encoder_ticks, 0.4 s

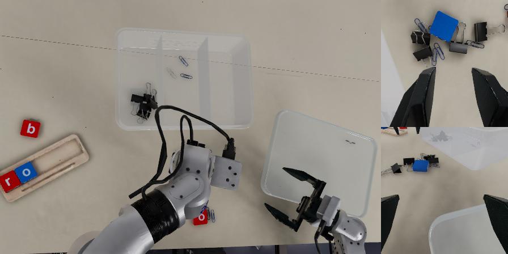R joints -1 -39 -11 -3 28 1 65, 242 -148 56, 51 84 -20, 85 -52 1, 82. L joints -97 49 -85 -1 -35 41 -53, 283 48 70, -6 -27 -96, -98 21 0, 35. Camera 293 208 700, 11 -25 -96, 0 -97 25
2041,1610,1922,2015,2366,2063,2786,82,941,2611,1085,2041,1652,2515,1442,35

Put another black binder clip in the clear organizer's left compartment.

2041,1610,1922,2015,2366,2063,2786,82,971,2573,1090,2024,1714,2496,1429,35
